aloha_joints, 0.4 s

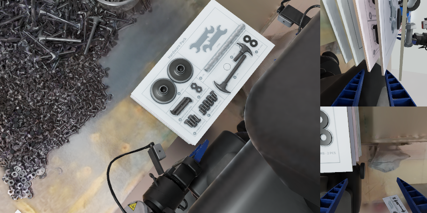R joints 34 -79 26 -120 153 -33 137, 97 -406 72, 19 0 -98, 2 -100 1, 102. L joints 7 29 -43 -75 -64 -47 -42, 94 -21 45, 3 -94 -35, -6 -35 93, 40. Camera 152 99 1002, 12 -13 -99, -74 -67 0
[0.117, 0.498, -0.753, -1.310, -1.126, -0.829, -0.739, 0.40, 0.586, -1.386, 0.458, -2.096, 2.673, -0.579, 2.390, 1.00]

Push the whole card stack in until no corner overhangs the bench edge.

[0.112, 0.484, -0.765, -1.309, -1.136, -0.813, -0.750, 0.39, 0.427, -1.202, 0.554, -1.945, 2.680, -0.632, 2.309, 1.00]
